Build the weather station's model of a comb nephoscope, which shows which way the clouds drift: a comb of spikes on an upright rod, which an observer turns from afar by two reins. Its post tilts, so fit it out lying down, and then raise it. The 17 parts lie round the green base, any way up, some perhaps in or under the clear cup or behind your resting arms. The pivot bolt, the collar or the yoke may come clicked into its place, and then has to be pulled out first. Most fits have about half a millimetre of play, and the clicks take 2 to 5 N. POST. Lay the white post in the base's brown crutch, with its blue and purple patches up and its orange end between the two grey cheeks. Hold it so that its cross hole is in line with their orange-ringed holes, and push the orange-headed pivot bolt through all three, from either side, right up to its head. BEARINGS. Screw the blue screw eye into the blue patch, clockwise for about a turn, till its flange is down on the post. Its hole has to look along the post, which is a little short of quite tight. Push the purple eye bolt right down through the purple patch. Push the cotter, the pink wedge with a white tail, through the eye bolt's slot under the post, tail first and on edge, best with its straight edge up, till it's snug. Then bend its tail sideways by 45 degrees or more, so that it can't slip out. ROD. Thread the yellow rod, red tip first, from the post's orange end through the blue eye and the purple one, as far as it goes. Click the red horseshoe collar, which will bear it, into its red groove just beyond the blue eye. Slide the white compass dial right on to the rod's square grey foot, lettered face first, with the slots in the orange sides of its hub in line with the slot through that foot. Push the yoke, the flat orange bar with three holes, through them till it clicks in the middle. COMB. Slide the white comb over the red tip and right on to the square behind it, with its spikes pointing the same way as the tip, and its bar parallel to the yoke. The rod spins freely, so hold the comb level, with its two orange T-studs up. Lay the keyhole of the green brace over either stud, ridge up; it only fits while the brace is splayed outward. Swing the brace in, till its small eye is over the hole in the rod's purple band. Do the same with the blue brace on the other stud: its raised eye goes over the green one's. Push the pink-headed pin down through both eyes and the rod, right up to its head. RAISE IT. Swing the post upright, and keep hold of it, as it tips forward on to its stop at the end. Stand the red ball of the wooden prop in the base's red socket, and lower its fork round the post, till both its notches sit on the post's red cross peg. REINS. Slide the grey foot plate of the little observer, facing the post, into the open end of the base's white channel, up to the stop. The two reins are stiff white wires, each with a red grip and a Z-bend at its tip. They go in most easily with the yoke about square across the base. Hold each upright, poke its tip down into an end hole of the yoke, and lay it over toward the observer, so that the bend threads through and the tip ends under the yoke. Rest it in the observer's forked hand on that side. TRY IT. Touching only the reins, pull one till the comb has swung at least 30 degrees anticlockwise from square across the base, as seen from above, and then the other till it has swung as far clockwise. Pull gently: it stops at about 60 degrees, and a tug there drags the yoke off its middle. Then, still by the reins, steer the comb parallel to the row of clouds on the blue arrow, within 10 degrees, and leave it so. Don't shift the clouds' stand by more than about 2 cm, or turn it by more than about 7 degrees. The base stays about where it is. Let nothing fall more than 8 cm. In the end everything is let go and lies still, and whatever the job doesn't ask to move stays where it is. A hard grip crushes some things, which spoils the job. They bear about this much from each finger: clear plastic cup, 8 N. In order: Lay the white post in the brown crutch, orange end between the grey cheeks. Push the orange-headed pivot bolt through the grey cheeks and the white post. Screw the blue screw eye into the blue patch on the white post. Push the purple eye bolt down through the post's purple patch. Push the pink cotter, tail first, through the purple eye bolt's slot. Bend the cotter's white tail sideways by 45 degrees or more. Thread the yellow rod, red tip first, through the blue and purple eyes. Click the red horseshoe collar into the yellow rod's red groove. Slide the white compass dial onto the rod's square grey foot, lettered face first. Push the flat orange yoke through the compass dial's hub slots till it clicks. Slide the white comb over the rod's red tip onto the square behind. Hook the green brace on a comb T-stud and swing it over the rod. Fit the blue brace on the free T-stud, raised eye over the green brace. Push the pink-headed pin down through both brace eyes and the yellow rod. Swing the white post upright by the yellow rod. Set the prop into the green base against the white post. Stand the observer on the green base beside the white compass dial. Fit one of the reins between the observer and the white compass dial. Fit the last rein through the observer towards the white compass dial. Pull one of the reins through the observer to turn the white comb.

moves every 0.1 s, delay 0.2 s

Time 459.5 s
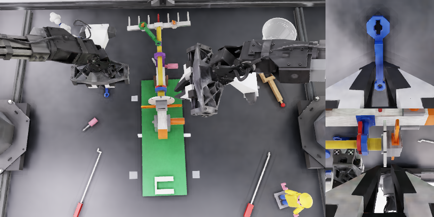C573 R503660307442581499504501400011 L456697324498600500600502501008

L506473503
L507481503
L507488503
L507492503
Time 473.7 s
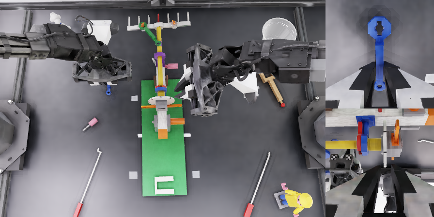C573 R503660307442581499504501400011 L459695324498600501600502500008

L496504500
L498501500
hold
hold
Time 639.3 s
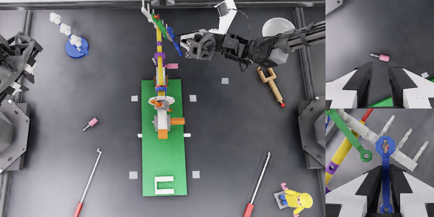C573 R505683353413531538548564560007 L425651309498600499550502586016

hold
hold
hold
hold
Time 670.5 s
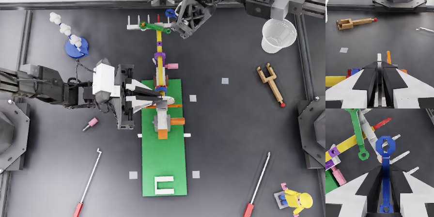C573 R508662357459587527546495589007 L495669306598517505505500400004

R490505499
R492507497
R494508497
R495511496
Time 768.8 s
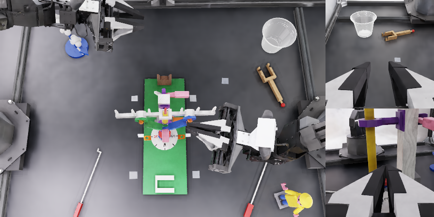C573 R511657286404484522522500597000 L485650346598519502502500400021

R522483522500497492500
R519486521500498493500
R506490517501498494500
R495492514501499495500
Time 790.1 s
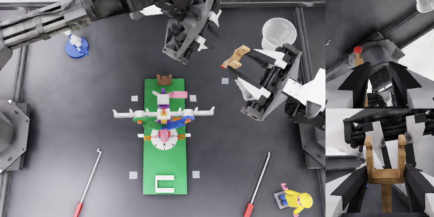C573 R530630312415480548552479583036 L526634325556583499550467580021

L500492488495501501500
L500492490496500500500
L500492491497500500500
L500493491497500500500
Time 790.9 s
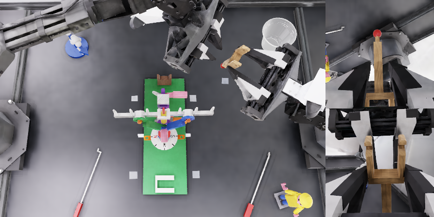C573 R530630312415480548552479583036 L526632318554584489551478583021

L500495499
L500495500
L500494500
L500495500
L500496500
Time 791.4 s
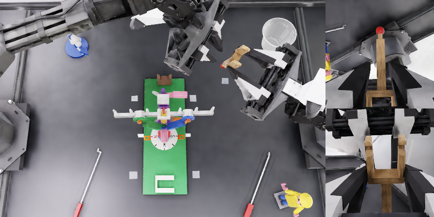C573 R530630312415480548552479583036 L527632317554584489551478583021

L500497499
hold
hold
hold
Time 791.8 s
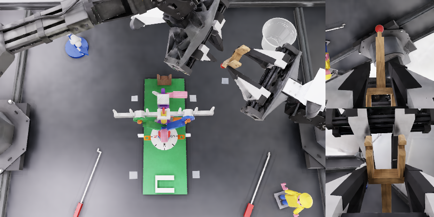C573 R530630312415480548552479583036 L527631317554583489551478583021

hold
L505506500499501500500
L509512500
L510517501499501499500
L509516500
L508516499
L506518499
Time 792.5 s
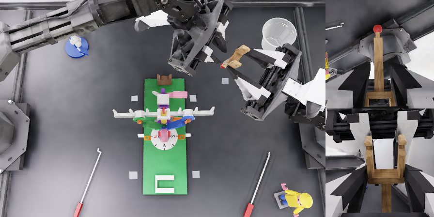C573 R530630312415480548552479583036 L529633317555582488551477583021

L504515498
L504514499
L504514499
L504513499
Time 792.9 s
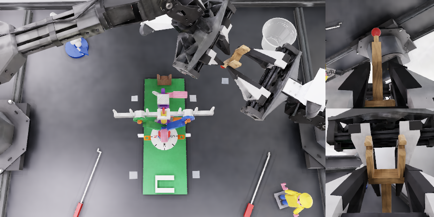C573 R530630312415480548552479583036 L531636316556582488551477583021

L504512498
L504512498
L503509499
L502507500
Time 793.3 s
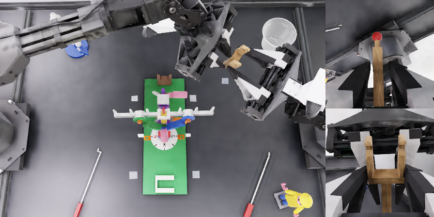C573 R530630312415480548552479583036 L532638316556582488551478583021

L501505500
L501504500
L501504500500501501479
L500503500500501501479
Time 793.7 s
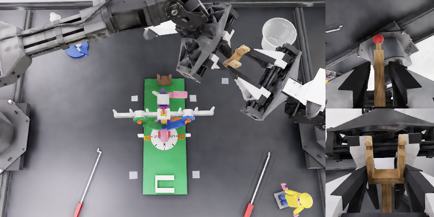C573 R530630312415480548552479583036 L533639316555582488551478583021

L500502500500500500490
L500501500500500500490
L500502500500500500490
hold
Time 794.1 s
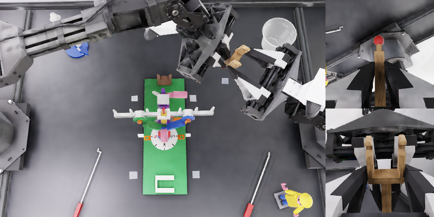C573 R530630312415480548552479583036 L533640316555583487552478583011

L500503500
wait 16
R501500500500500500514
hold
R501500500500500500496 L500502500
R501500501499500500490
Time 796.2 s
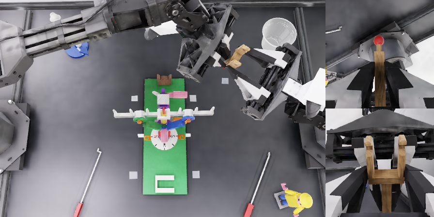C573 R530630312415480548552478583042 L533640316555582487552478583011

R500501501499500499495
hold
hold
hold
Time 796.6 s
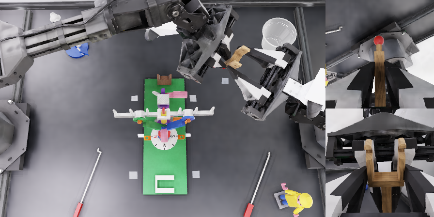C573 R530629312414480548551479583037 L533640316555583487552478583011

R500501500501500500508
R500501500501500500508
R500500501500500500505
hold
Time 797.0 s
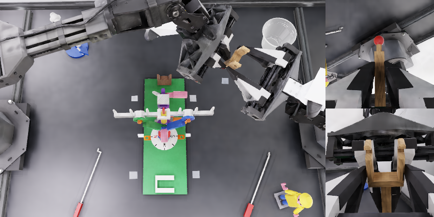C573 R530629312414480548551479583042 L533640316555583487552478582011

hold
hold
R504502497
R509503494
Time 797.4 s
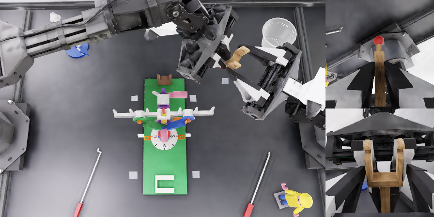C573 R530630312414480548551478583045 L533640316555583487552478582011

R514505491
R515505489
R512505491
R511504493
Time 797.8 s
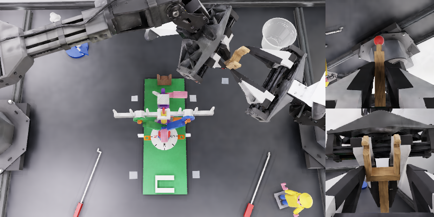C573 R533630311415480548552480583045 L533640316555583487552478582011

R509504494
R509504494
R508504494
R508505494
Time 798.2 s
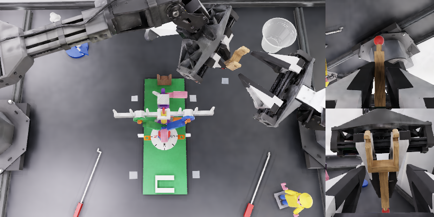C573 R537631309415479548552480583045 L533640316555583487552478582011

R508505493
R506504495
R503503497
R501503498
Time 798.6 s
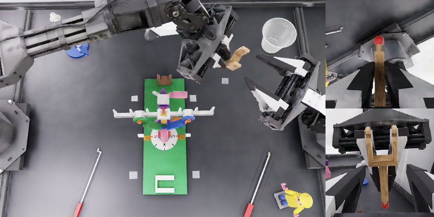C573 R539631308415479548552480583045 L533640316555583487552478582011

R501504498
R501503499
R501503498
R501503498
R500501498
hold
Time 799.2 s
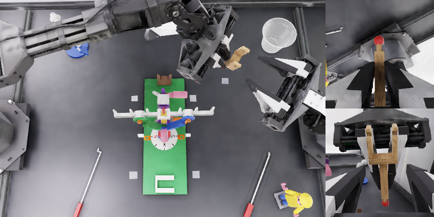C573 R540632307415480548552479583045 L533640316555583487552478582011

hold
hold
L491504501500508502490
L482510504501515504490
L475514507501519507490
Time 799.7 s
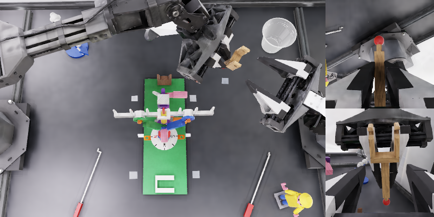C573 R540632307415480548551479583045 L533640315555583487553478582011

L472516509500519508490
L471517507500520508490
L472518505500521508490
L472520504500521508490
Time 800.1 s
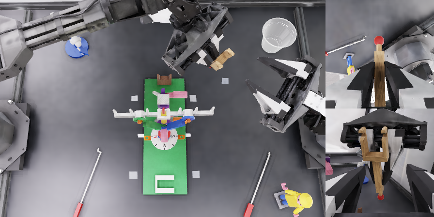C573 R540632307415480548551479583045 L525643317545586477572480566011

L471521505499521509490
L471520505499521508490
L471519506499521508490
L472518505500521508490
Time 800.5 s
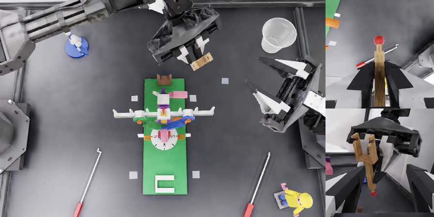C573 R540632307414480548551479583045 L516648318531589467589486544011

L471518505500521508490
L472521504500521508490
L472526502499521508490
L478535496499516507490
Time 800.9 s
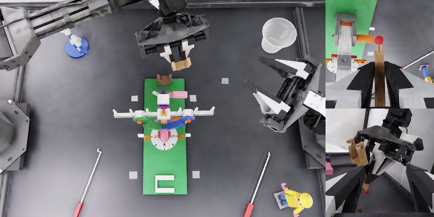C573 R540632307414480548551479583045 L506653320514591462598493518011

L484542490499510505490
L489544485499506504490
L493530487499504503490
L495527484499503502490
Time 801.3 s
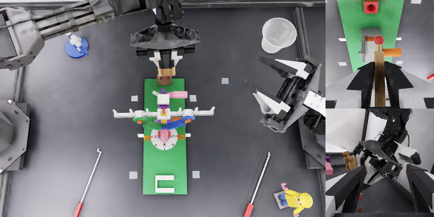C573 R540632307414480548551479583045 L500664319502592460600498501011

L496529484499502502490
L497529485
L497526485
L497523487499502502490
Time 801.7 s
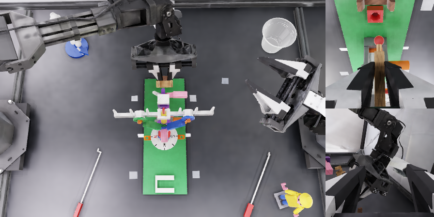C573 R540632307414480548551479583045 L499672316501592461600499500011

L496520490499502502490
L496518493499502502490
L496516494499501502490
L496515493498501502490
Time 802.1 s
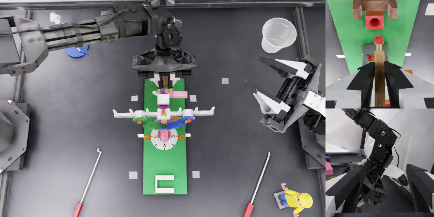C573 R540632307414480548551479583045 L499678313501592461600499499011

L496514493498502502490
L495515493499502502490
L495513493499502503490
L496510494
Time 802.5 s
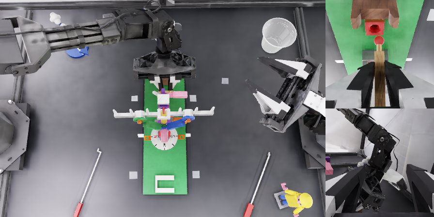C573 R540632307414480548551479583045 L499681313501592461600498499011

L496508494
L496505495
L496505495
L496505494
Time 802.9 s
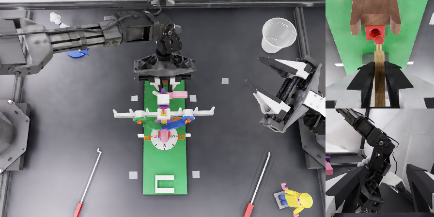C573 R540632307414480548551479583045 L499683313500592461600499499011

L496504496
L498503497
L498502498
hold
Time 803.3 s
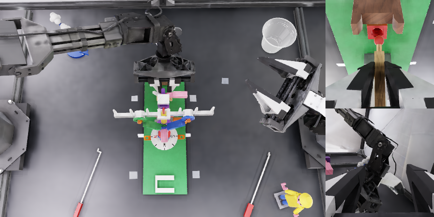C573 R540632307414480548551479583045 L499684312499592460600500498011

hold
hold
hold
L500503501499500500490
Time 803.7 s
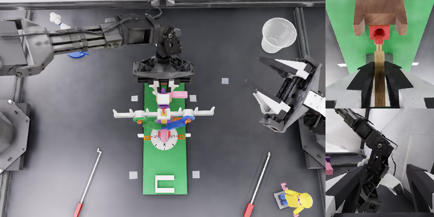C573 R540632307414480548551479583045 L498684312498592460600501498011

L500505501498500499490
L501505501
L502504502
L501503502
L500502502
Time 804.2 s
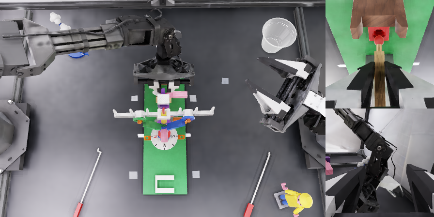C573 R540632307414480548551479583045 L498686311498591459600500496011

L499501502
L498501504
L498501504
L499501504
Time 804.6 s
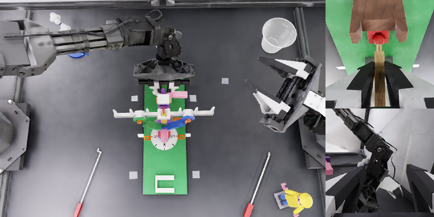C573 R540632307414480548551479583045 L498686311499591459600500497011

L500501503
L501501502
L501501501
L501501500
L501503501
L500505502
L499506502
L499505501
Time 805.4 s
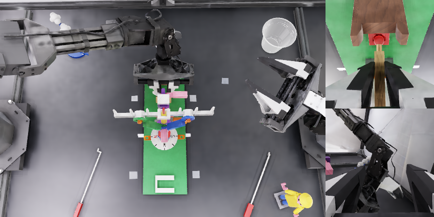C573 R540632307414480548551479583045 L498687311499591459600500497011

L499503501
hold
L500501501
hold
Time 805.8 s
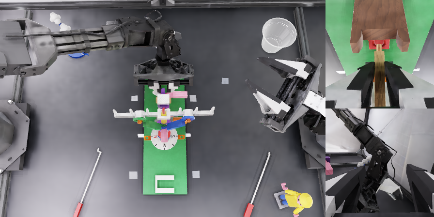C573 R540632307414480548551479583045 L498688312499591459600500497011

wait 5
L500501499504499501490
L500501498509499501490
L500501497512500500490
L500502496514501500490
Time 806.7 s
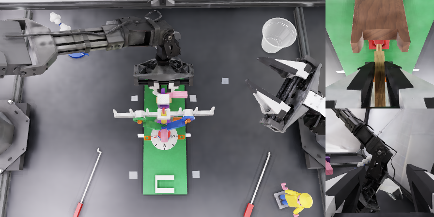C573 R540632307414480548551479583045 L498688311499592460600500498011

L500502496513500500490
L500502496513500500490
L500502496513501500490
L500502497513501500490
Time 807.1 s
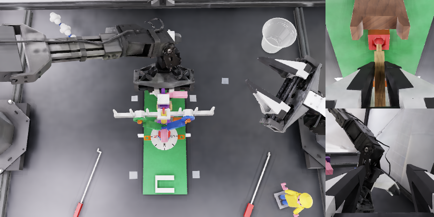C573 R540632307414480548551479583045 L499689310499596473600501499011

L500502497512501499490
L499502497511500499490
L500501498507500500490
L499501499504501500490
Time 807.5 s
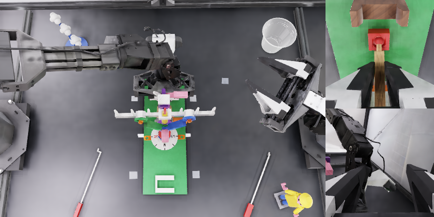C573 R540632307414480548551479583045 L499690309499599487600501499011

hold
hold
hold
hold
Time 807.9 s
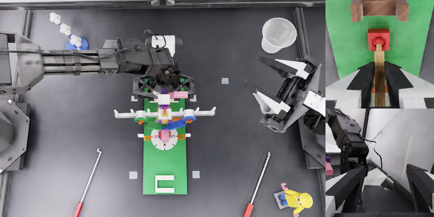C573 R540632307414480548551479583045 L498690309499600491600501498011

L500500500501500500514
hold
L500500500501500500496
L500499499500500500490
L501499498500500500495
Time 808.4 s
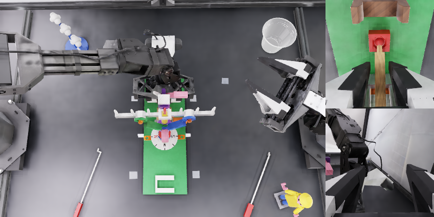C573 R540632307414480548551479583045 L498690309499600492600501498019

L501498499
L501498499
hold
L501499501500500500508
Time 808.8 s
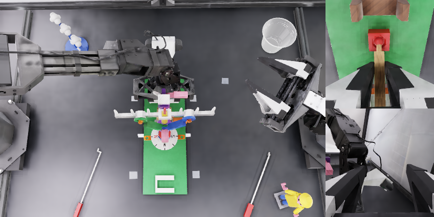C573 R540632307414480548551479583045 L498690309499600492600501498012

L501498501500500500508
L501499501500500500505
L501499501
hold
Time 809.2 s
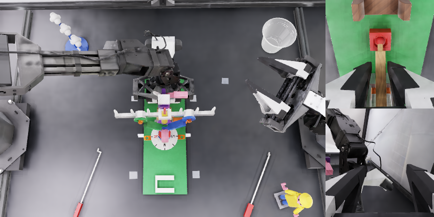C573 R540632307414480548551479583045 L498690308498600492600502498019

hold
L501494504
L501488505499500499500
L500484508
L500479512
L500473515
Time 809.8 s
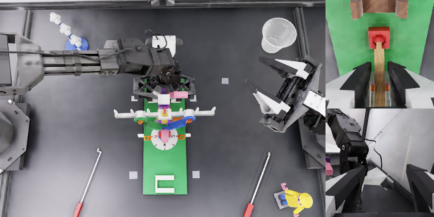C573 R540632307414480548551479583045 L498689309498600491600502498019

L501468516
L501475512
L500484508
L500490505
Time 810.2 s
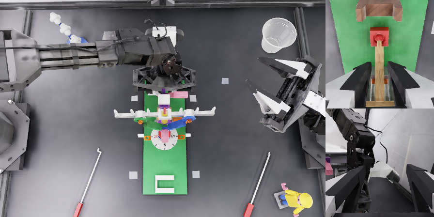C573 R540632307414480548551479583045 L498683312497599490600503498019

L500491504
L501491505
L501492505
L500494504
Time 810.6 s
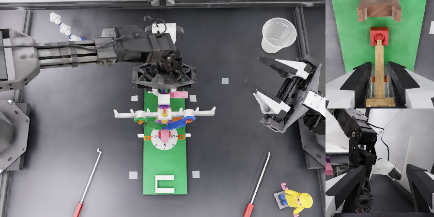C573 R540632307414480548551479583045 L498682312497600490600502498019

L500496503
L500497501
hold
hold
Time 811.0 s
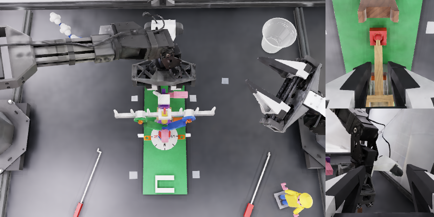C573 R540632307414480548551479583045 L499680313499600491600501498019

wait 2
R494509498502499493486
R488519495504497485486
R484525494504495481492
R484526495504495480500
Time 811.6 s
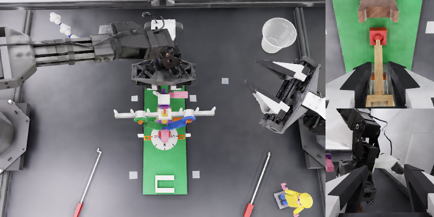C573 R539634306413484546549474583036 L499680313499600491600501498019

R486527495504494480500
R487527493504493480500
R489527493504493480500
R490527492504492481500
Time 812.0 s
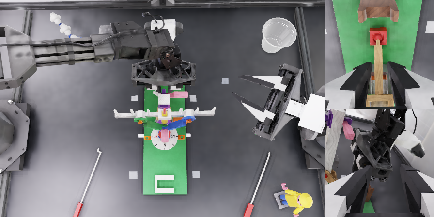C573 R534644303408504538533458585032 L499680313499600491600501498019

R492527492504492481500
R493528491504491481500
R495527490503490482500
R497527490502490482500
